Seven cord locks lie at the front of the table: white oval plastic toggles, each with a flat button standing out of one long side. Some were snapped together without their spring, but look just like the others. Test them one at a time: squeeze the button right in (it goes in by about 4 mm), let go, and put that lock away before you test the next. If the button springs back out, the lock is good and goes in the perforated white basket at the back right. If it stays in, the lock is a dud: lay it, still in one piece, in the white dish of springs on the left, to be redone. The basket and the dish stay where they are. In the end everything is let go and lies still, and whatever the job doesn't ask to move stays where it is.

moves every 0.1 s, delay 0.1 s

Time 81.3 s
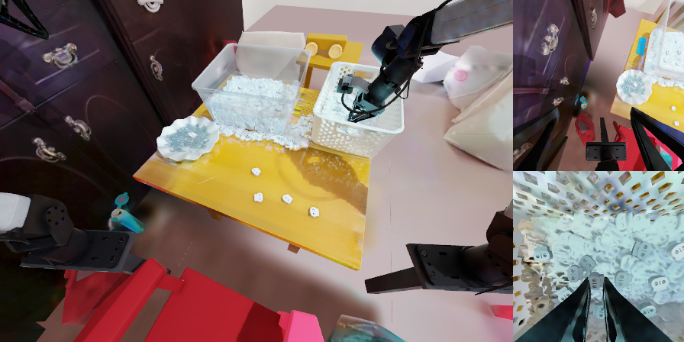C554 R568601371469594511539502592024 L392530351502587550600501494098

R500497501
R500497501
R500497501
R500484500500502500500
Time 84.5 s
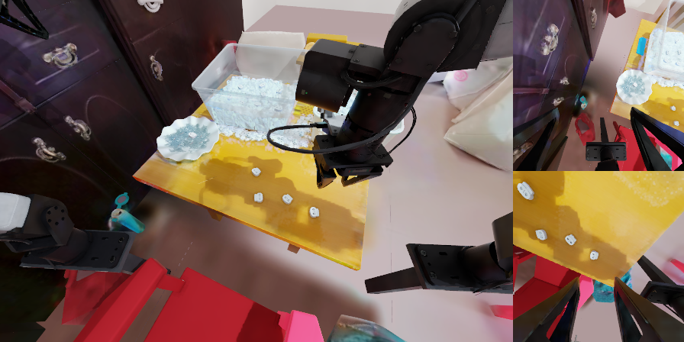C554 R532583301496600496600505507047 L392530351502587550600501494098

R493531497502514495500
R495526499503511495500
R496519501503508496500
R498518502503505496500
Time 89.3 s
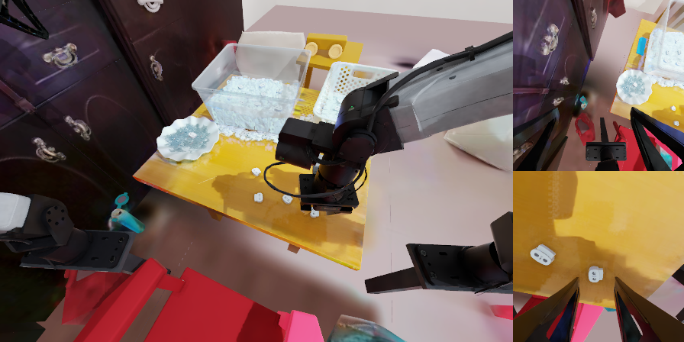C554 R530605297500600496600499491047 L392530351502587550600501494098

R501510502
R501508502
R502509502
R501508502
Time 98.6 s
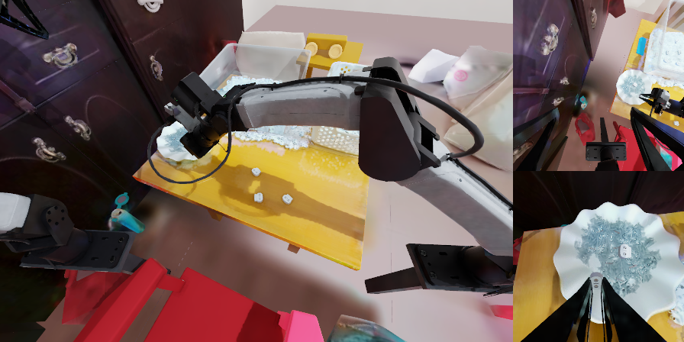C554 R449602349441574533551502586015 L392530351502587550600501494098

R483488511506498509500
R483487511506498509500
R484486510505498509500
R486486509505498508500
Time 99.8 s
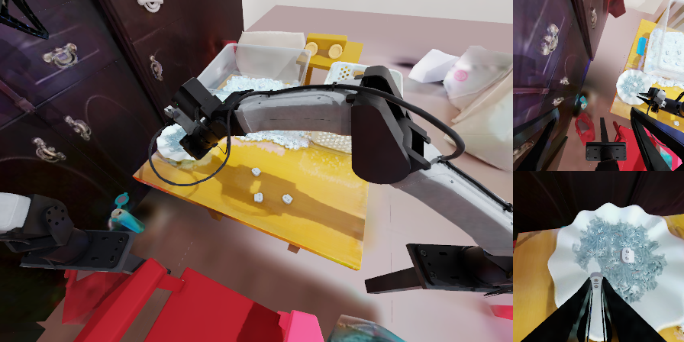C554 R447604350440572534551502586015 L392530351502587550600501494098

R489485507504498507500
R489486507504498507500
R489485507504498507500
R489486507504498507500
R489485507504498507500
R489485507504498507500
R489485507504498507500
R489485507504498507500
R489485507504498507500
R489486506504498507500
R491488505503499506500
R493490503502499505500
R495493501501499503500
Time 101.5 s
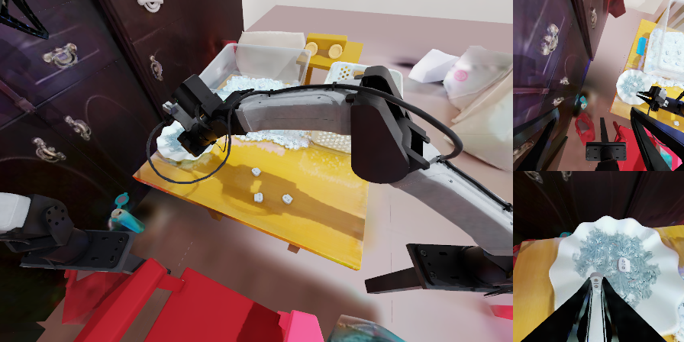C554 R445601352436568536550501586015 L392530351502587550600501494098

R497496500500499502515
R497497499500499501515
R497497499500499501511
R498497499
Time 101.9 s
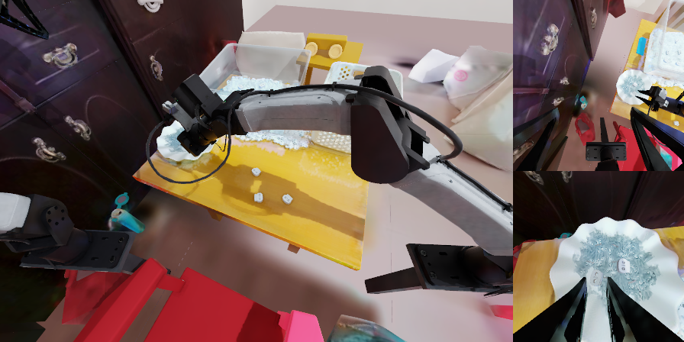C554 R444601352436567537550501586029 L392530351502587550600501494098

R499498499
R499499499
R502487498499500500500
R504475496497500499500
R518462490492503494500
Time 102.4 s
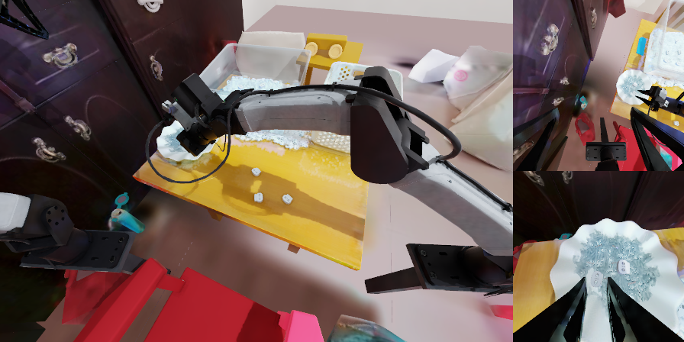C554 R445601352436568536550501586029 L392530351502587550600501494098

R529449485488505491500
R540451480485507488518
R546451477484509488518
R542455479486508491510
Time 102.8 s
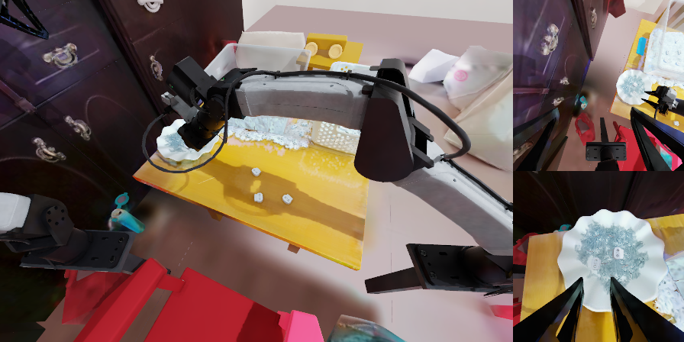C554 R451595349445578532554503584041 L392530351502587550600501494098

R543463477486508490500
R546473476485509488500
R542482478487508488500
R545485476486508486500
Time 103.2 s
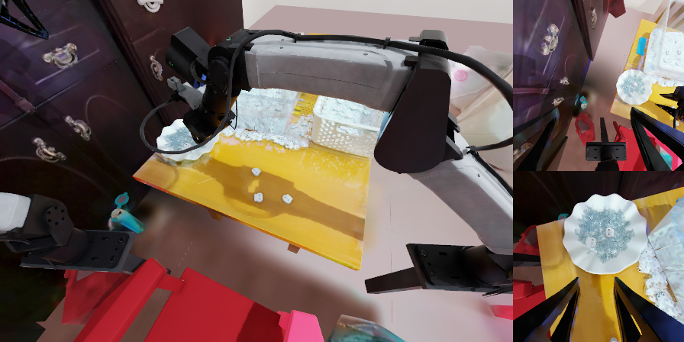C554 R462588344456586526560507580046 L392530351502587550600501494098

R547484475486509486500
R540480479489508489500
R542478479489509489500
R545480477488510487500
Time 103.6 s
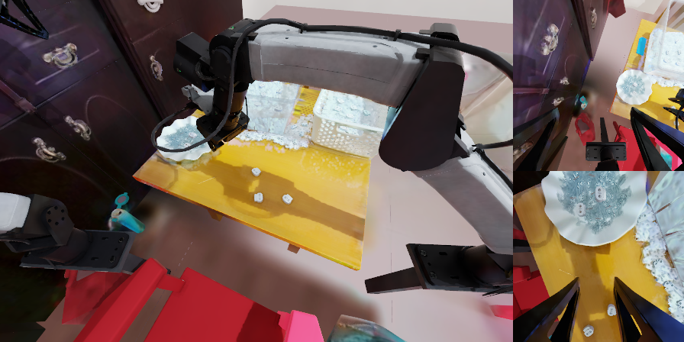C554 R473590339471594517566507574046 L392530351502587550600501494098

R538483480490508489500
R541490478489509486500
R542493477489509485500
R535491481491508488500
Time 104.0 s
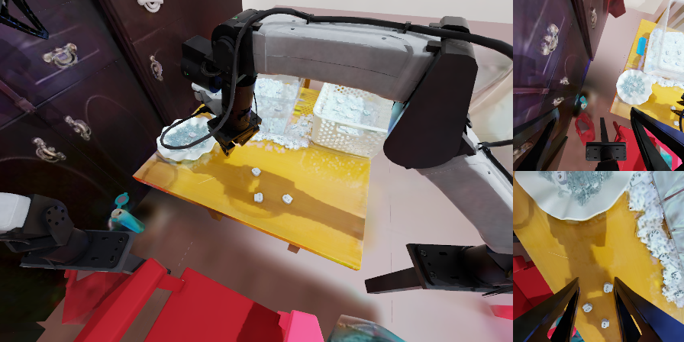C554 R482591335484598510572505569046 L392530351502587550600501494098

R532497483492508489500
R530501484493507489500
R530505484493507489500
R526501485494506491500
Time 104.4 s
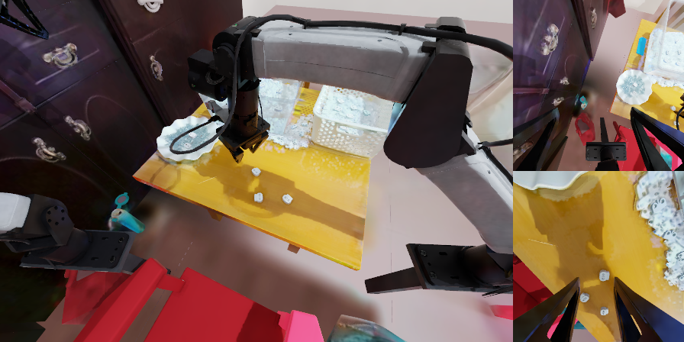C554 R489595332495600504576501564046 L392530351502587550600501494098

R520494489496505494500
R516491491497504496500
R513490493498503498500
R513492492498503498500
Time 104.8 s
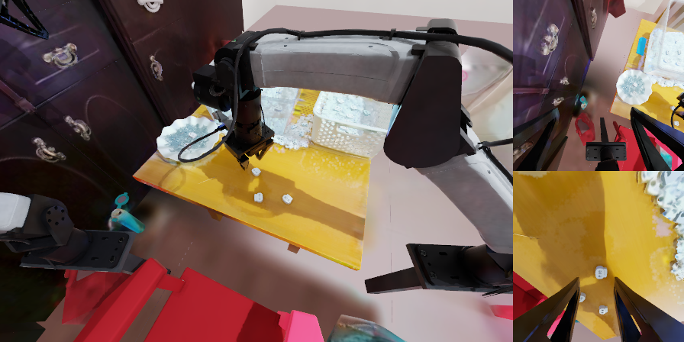C554 R493599330501600500578499562046 L392530351502587550600501494098

R511491493
R507488495
R506487496
R505487496
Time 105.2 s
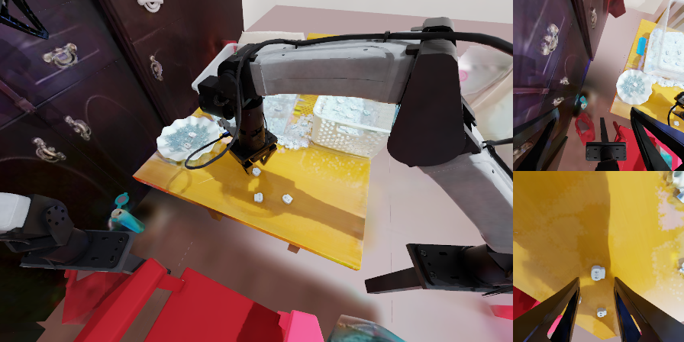C554 R495603328504600499579498562046 L392530351502587550600501494098

R505485496
R504483496
R504481497
R505481496
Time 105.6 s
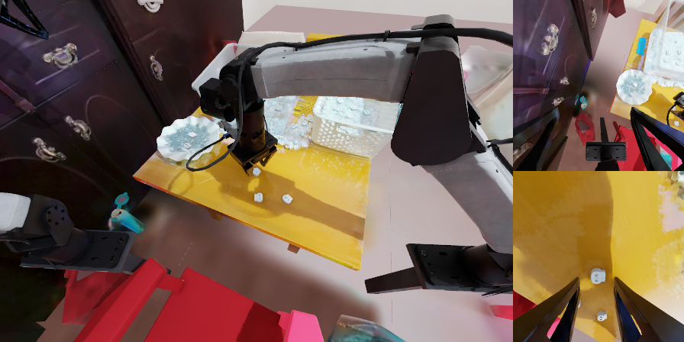C554 R495604329503600499579498562046 L392530351502587550600501494098

R506481495
R506481495
R506481495
R506481495
R506481495
R507481495
R507481495
R507481495
R506481495
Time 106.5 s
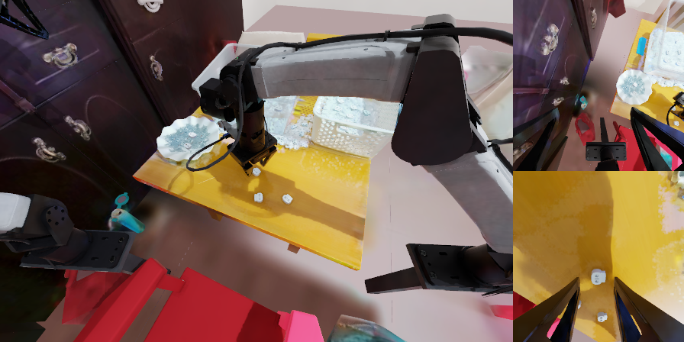C554 R495604329503600499579498562046 L392530351502587550600501494098

R506481495
R505482496
R506486496
R506489496
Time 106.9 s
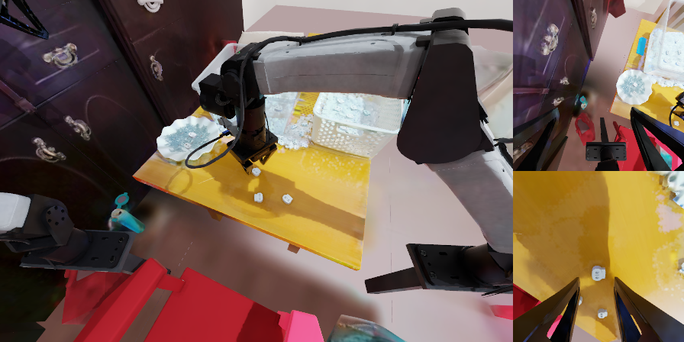C554 R494602329502600500579499561046 L392530351502587550600501494098

R506489496
R506489496
R506489495
R506489495
R506489496
R506491496
R506492496
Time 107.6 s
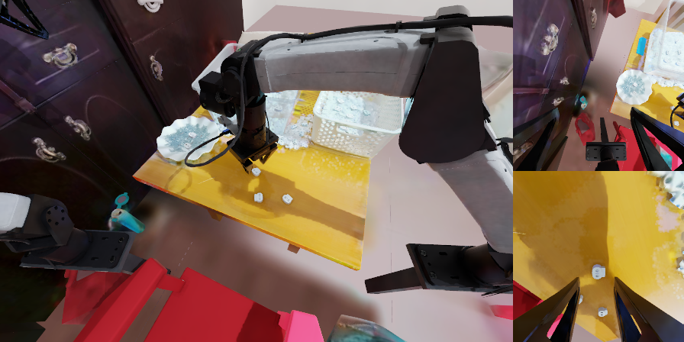C554 R495601329501600500579499561046 L392530351502587550600501494098

R506492496
R506492496
R506495496499500498500
R507498496
R507500496
R507502496
R505502497500499499500
R503501499
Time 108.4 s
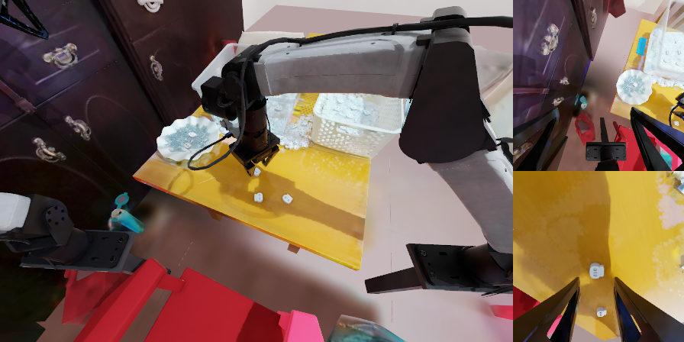C554 R496603328504600498579498561046 L392530351502587550600501494098

R502501499
R500500500
R500498500
R500499501
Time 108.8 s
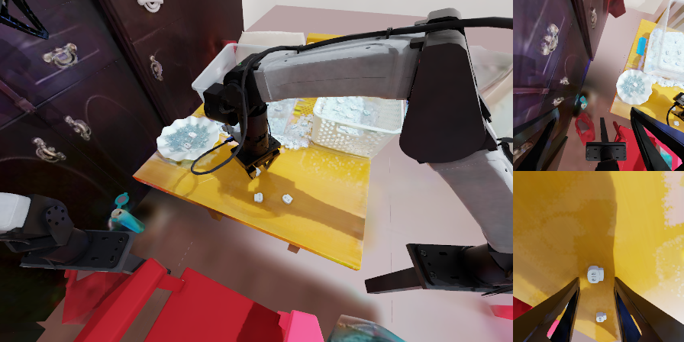C554 R497606327504600498579498561046 L392530351502587550600501494098

R501501500
hold
R501500500
R501502500
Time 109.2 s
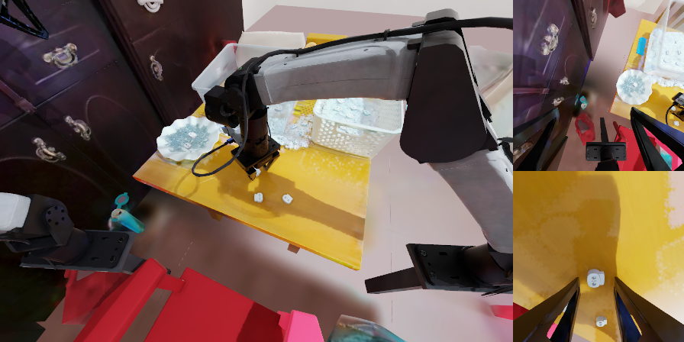C554 R497608327504600498579498561046 L392530351502587550600501494098

R501503500
R501505500
R500500500
hold
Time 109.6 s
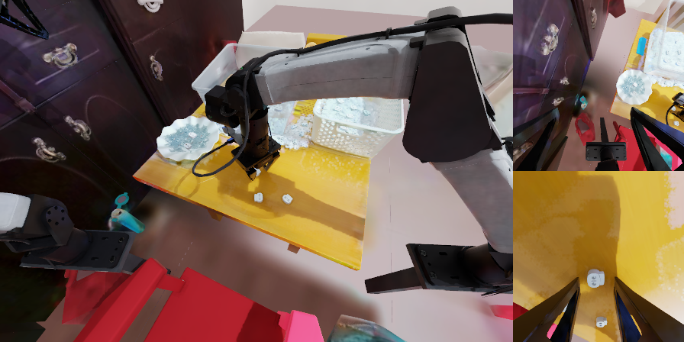C554 R497608327503600499579498561046 L392530351502587550600501494098

hold
hold
R499500500500500500463
R499500500500500500463
R500500500500500500479
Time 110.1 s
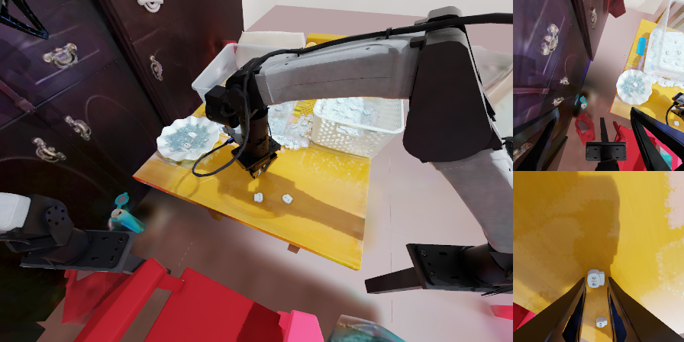C554 R497608327503600499579498561023 L392530351502587550600501494098

R500500500500500500495
R500500500500500500495
R500500500500500500495
R501500500500500500504
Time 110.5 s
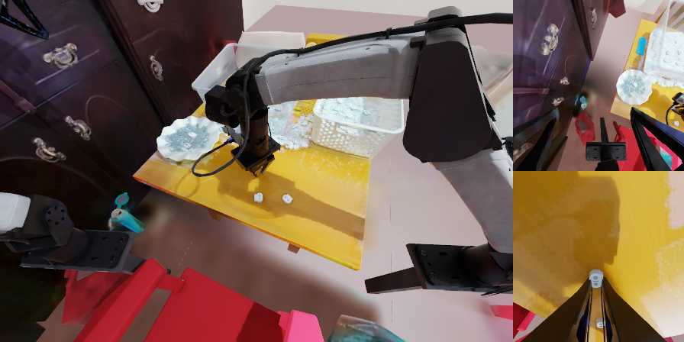C554 R496608328503600499579499561015 L392530351502587550600501494098

hold
R501500499500500499518
R502500499500500499518
R502500499500500499512
hold
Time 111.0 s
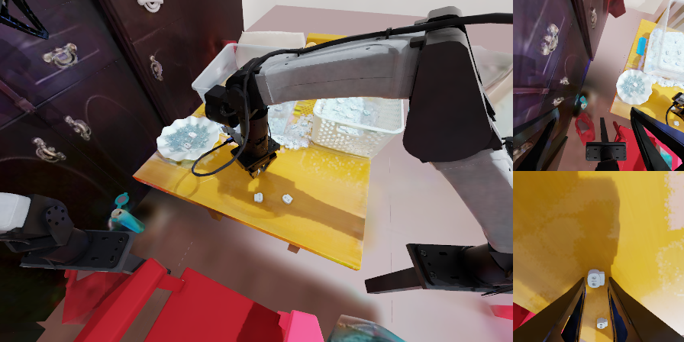C554 R496608328502600499579499561032 L392530351502587550600501494098

hold
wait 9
R501500499499500500478
R501500499499500500478
R501500499499500500487
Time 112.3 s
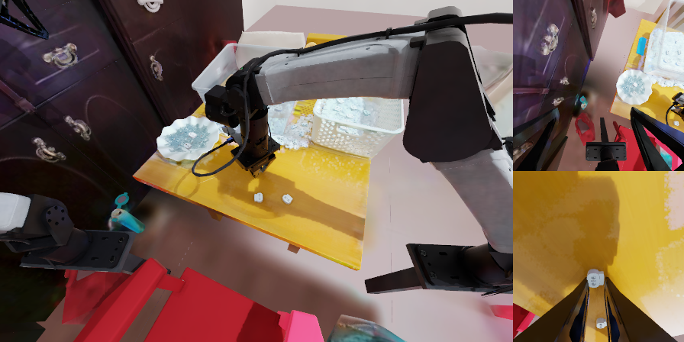C554 R496608328503600499579498561019 L392530351502587550600501494098

R500500499499500500495
R500500499499500500495
R501500499499500500495
R501487500500499500505
R502474501
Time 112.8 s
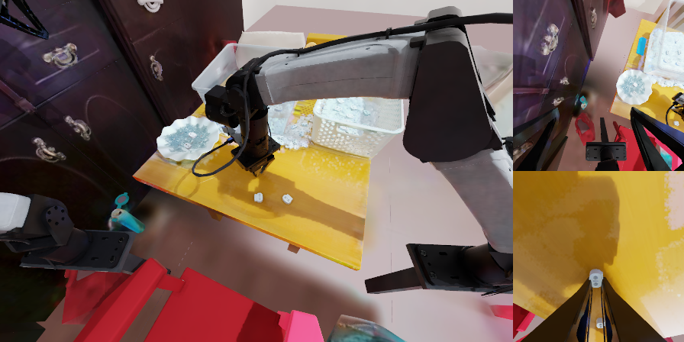C554 R496608328503600499579498561015 L392530351502587550600501494098

R508453506501496503500
R511434512502493506500
R522426520503491508500
R529425526504490509500
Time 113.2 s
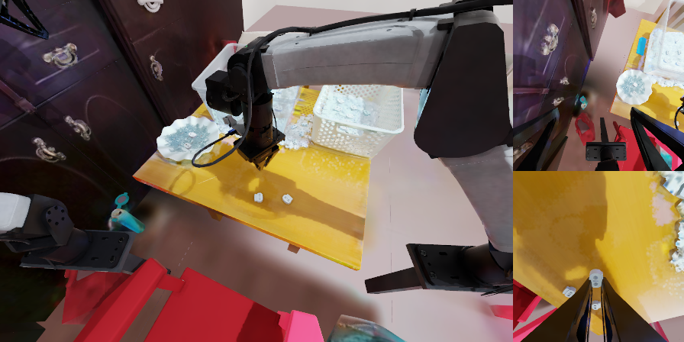C554 R500597329503600499578498563015 L392530351502587550600501494098

R539437529503488509500
R544449530503487507500
R543467527502487506500
R537478524501487505500
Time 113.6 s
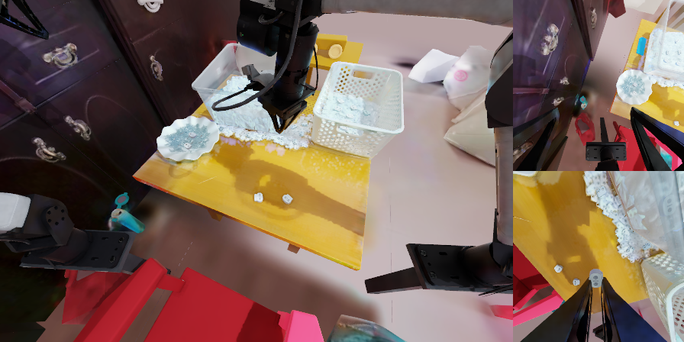C554 R513577340494600505573501568015 L392530351502587550600501494098

R532484521501487505500
R517488514501489505500
R518489515502490506500
R521489518502490507500
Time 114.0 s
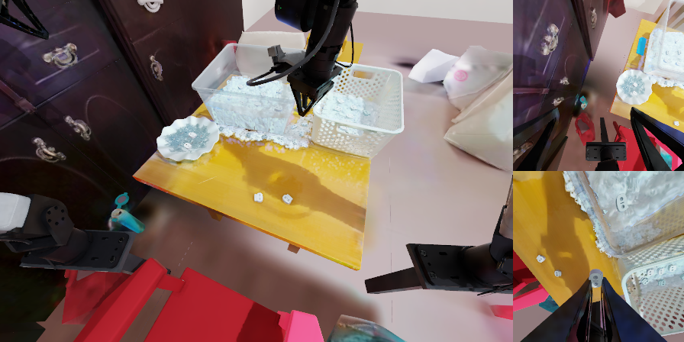C554 R525573347493600505568502573015 L392530351502587550600501494098

R527489522503490507500
R519489521504492507500
R519492521505491507500
R519495522505490508500
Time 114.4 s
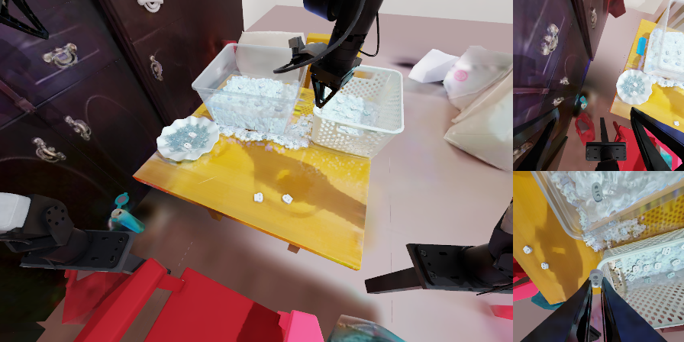C554 R536571352491599504565503576015 L392530351502587550600501494098

R524496525505489509500
R517495523505492508500
R518497524506491508500
R518500524506490508500
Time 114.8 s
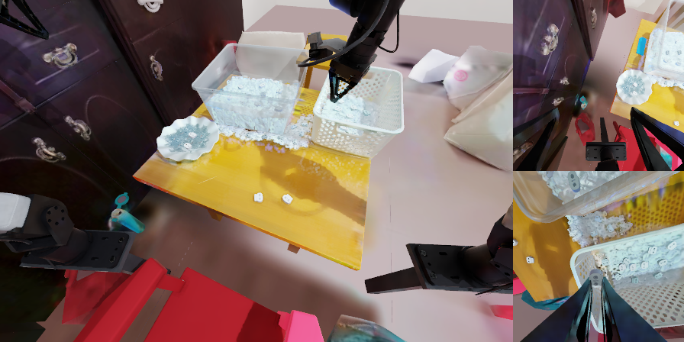C554 R545572358487599505561504579015 L392530351502587550600501494098

R522502526506489509500
R516499523506492508500
R517503524506491508500
R516507524506490508500
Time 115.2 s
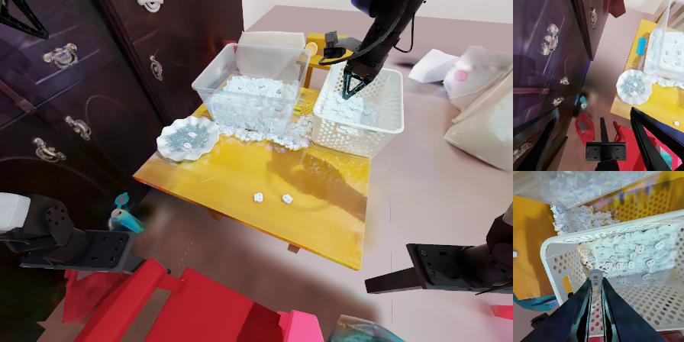C554 R555574364484598506556505582015 L392530351502587550600501494098

R519512525506489508500
R515510522506492507500
R514518523506492507500
R512525523506490507500
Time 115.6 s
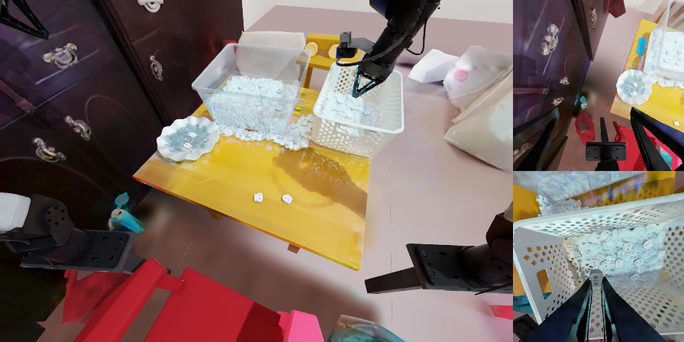C554 R563577369480598508552504585015 L392530351502587550600501494098

R514531525506489508500
R510525522505492507500
R506530520504493507500
R500531516504492506500
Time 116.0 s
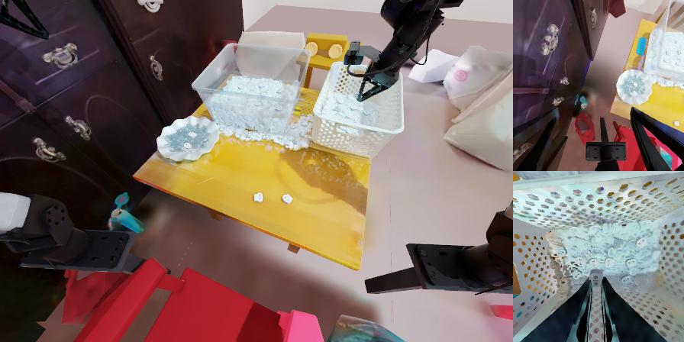C554 R570583374476597511547502588015 L392530351502587550600501494098

R498532514503492506500
R499530514503493506500
R499523513503496506500
R498520511503497505500
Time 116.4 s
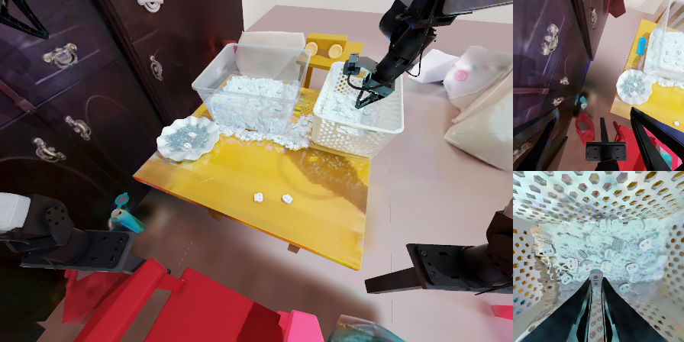C554 R571591376473596511542502591015 L392530351502587550600501494098

R495519509502497505500
R494519508501497504500
R495519508501498504500
R496519506500498504500
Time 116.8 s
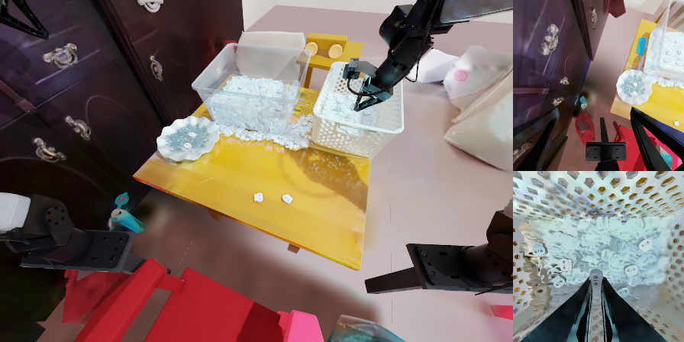C554 R572594377472595512541500591015 L392530351502587550600501494098

R496519506500498504500
R496519506500498504500
R496517505500499504500
R496514505500499504500
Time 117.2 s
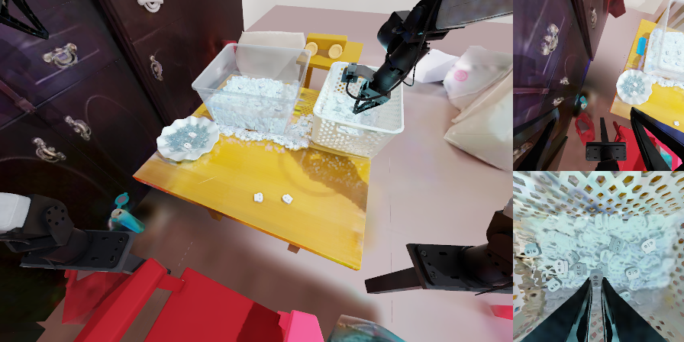C554 R572596377472595512540500591015 L392530351502587550600501494098

R495511505500499504500
R495510505500499504500
R496510504500499504500
R496510504499499504500
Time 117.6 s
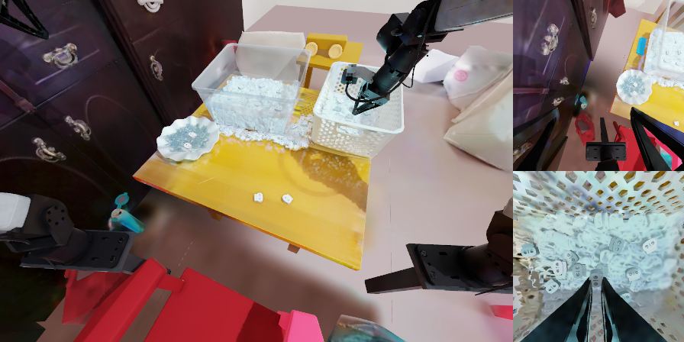C554 R572597377472595513540499591015 L392530351502587550600501494098

R496510504499499504500
R496509504499499504500
R495509504499499504500
R495509504499499504500
R495509504500499504500
R495509505500499504500
R495509504499499504500
R495509504499499504500
R495509504499499504500
R495509504500499504500
R495509504500499504500
R495509504499499504500
R495509504499499504500
R495508504499499504500
R495508504500499504500
R495508505500499504500
R495508505500499503500
R496508504499499503500
R496508504499499503500
R496512504499499504500
R495516505500499504500
R495516505500499504515
R496515504500499503515
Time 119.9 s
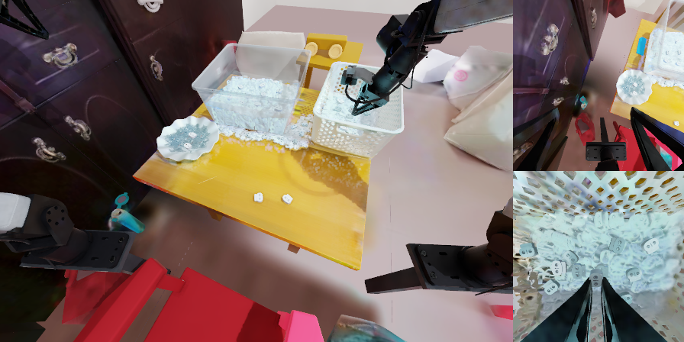C554 R572598377472595513541500591017 L392530351502587550600501494098

R495512505500499503510
R496510505500499503500
R496510504499499503500
R496510504499499503500
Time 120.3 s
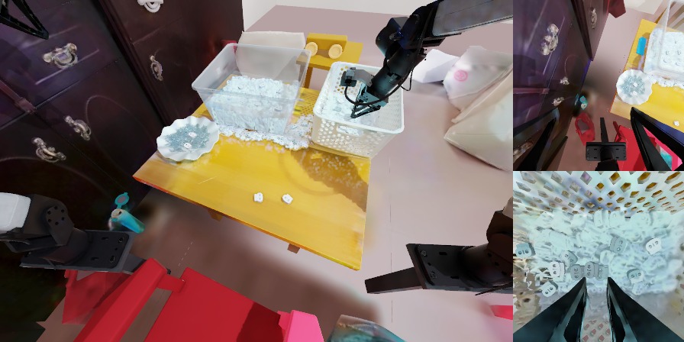C554 R572599377472595513541500591029 L392530351502587550600501494098

R495498503499499503500
R494485502499499503500
R488465497498502502500
R483447491497505500500
R475439478497507499519
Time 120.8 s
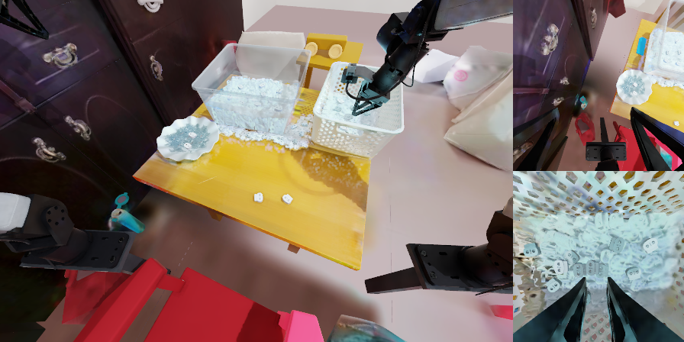C554 R572595377472595511542501591029 L392530351502587550600501494098

R467436467496508497519
R467448462496509497511
R471462464495510497500
R476474466495510497500
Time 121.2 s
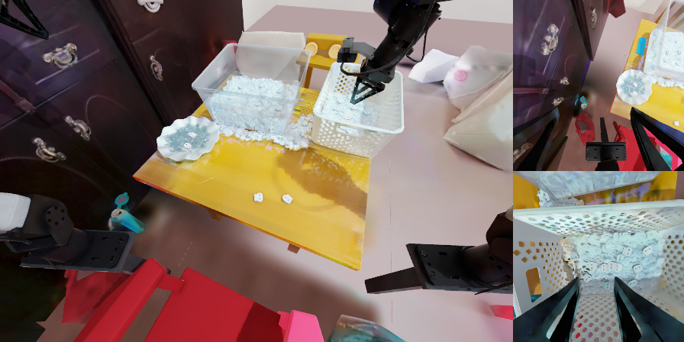C554 R562578368476597510545502589047 L392530351502587550600501494098

R486484478496509498500
R483487478497508499500
R480487475498508499500
R475486469498509498500
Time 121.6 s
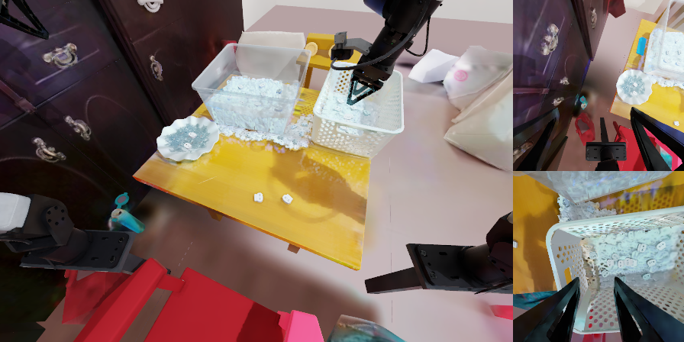C554 R556573359481598507551504586047 L392530351502587550600501494098

R479488475498506499500
R479491476498507499500
R479496474498509498500
R475496469498509498500
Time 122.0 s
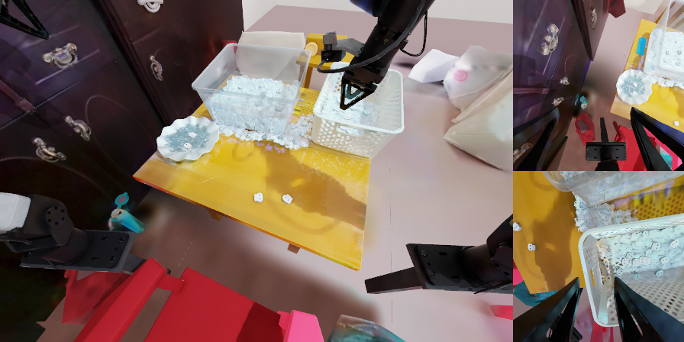C554 R549570350484599506555504583047 L392530351502587550600501494098

R478495475499507499500
R479496476499508499500
R479499476499509499500
R475502470498509498500
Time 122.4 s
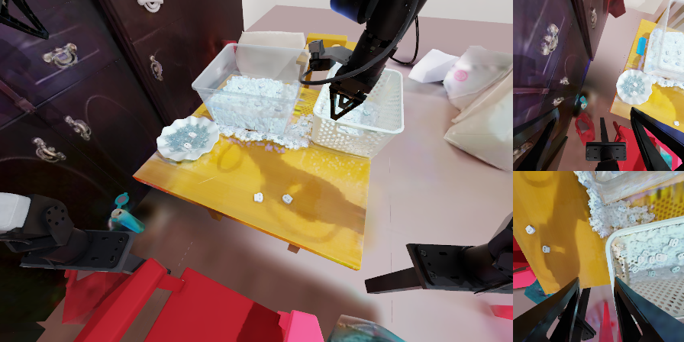C554 R541570341487599504559504581047 L392530351502587550600501494098

R479500476499507499500
R479502477499508499500
R479504476499509499500
R475507471499510498500
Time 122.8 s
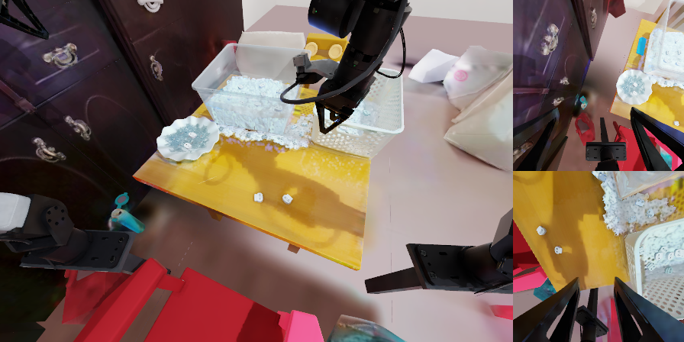C554 R535572332491600503563504578047 L392530351502587550600501494098

R479505477499507499500
R479509479499508499500
R479514479499509498500
R475520474499510497500
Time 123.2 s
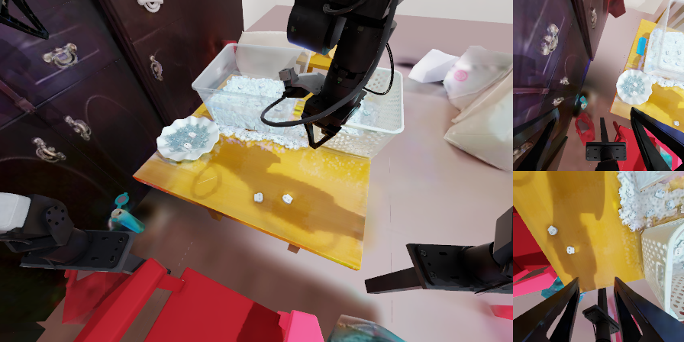C554 R529573323494600502567503574047 L392530351502587550600501494098

R477518480499507498500
R478525483498508498500
R478531486498509498500
R476537482498509497500
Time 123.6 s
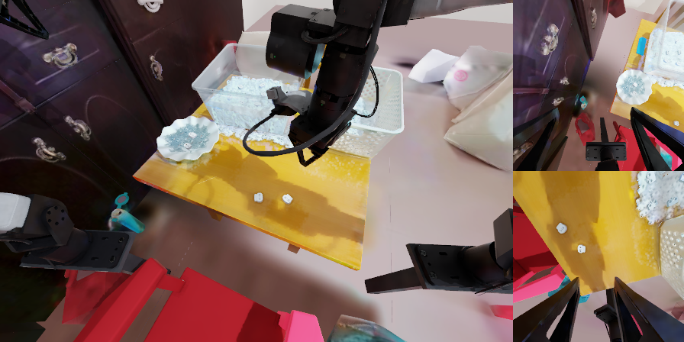C554 R523577315497600500571502571047 L392530351502587550600501494098

R478529486499506498500
R481529490500506499500
R484528495500506500500
R486531496500506499500
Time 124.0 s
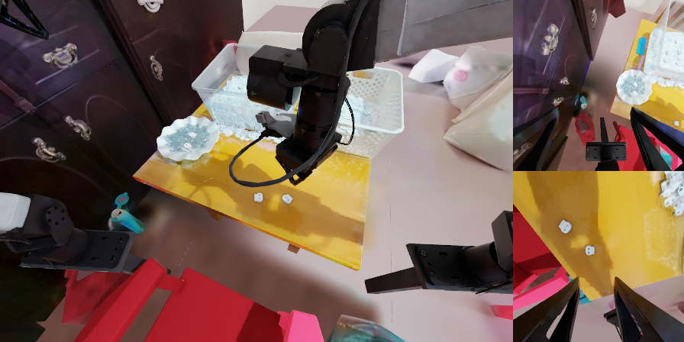C554 R519585309501600499574501567047 L392530351502587550600501494098

R486531495500505499500
R487524496500504500500
R489520499
R491518501
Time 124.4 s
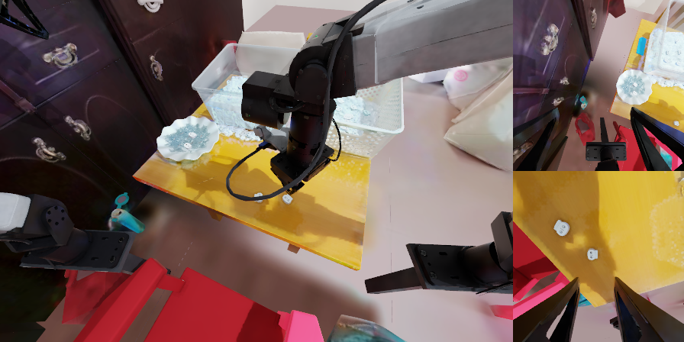C554 R517591307502600498577500564047 L392530351502587550600501494098

R492520501
R493520500
R492520500
R493519500
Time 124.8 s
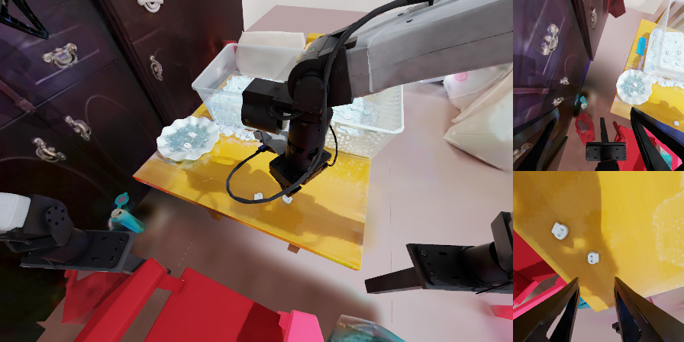C554 R517594307502600498577500563047 L392530351502587550600501494098

R493518500
R493515500
R493513500
R494511500
